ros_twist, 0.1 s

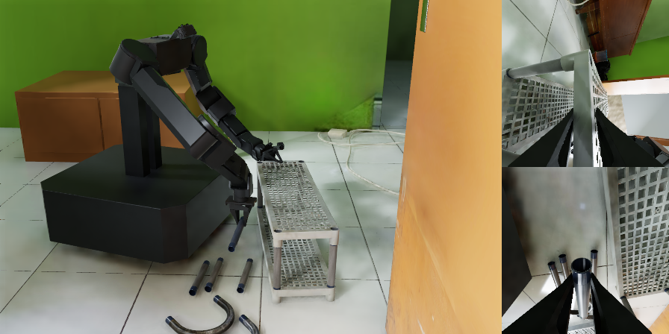R 343 -107 148, 3 -5 -100, 99 14 3, 23. L 364 284 242, 86 -44 -25, 11 -31 94, 32. Camera 946 -1666 972, -32 88 -34, 94 34 0

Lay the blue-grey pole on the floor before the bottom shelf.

right_twist: {linear: {x: -0.039, y: -0.028, z: -0.080}, angular: {x: -0.07, y: 0.08, z: -0.10}}
right_gripper: {position: 0.000}
left_twist: {linear: {x: 0.000, y: 0.000, z: 0.000}, angular: {x: 0.00, y: 0.00, z: 0.00}}
left_gripper: {position: 0.027}
